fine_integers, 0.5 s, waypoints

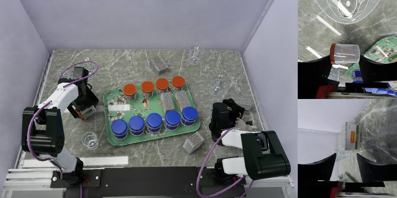R 303 -390 76, 59 -74 -31, -44 2 -90, 72. L 299 297 61, 22 20 -96, 66 -76 0, 78. Camera -180 23 962, 51 -2 -86, -2 -100 2
30332,-38984,7565,-11613,20977,-17147,7209,29857,29678,6056,-28155,-10502,-4229,7801

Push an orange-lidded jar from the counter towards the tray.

30022,-38690,7801,-16133,19017,-17193,7138,30369,29976,4271,-27962,-10567,-4545,3788
